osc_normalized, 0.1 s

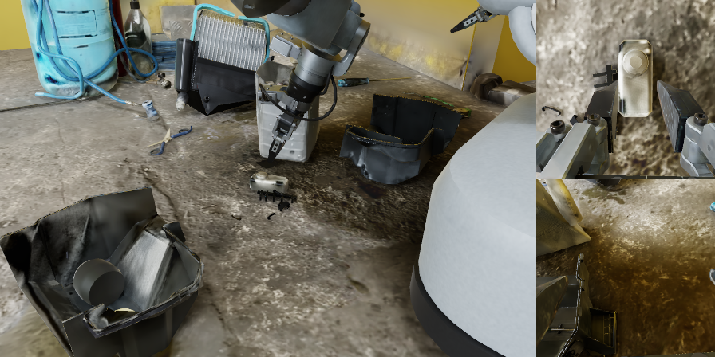R 260 -460 287, 79 13 -61, 15 -99 -2, 101. L 418 35 86, 34 13 -93, 36 -93 0, 29. Camera -142 735 527, 55 -68 -48, -77 -64 0

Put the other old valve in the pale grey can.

[0.000, 0.000, 0.000, 0.000, 0.000, 0.000, -1.00, 0.010, -0.004, -0.055, 0.004, -0.007, -0.002, -0.13]
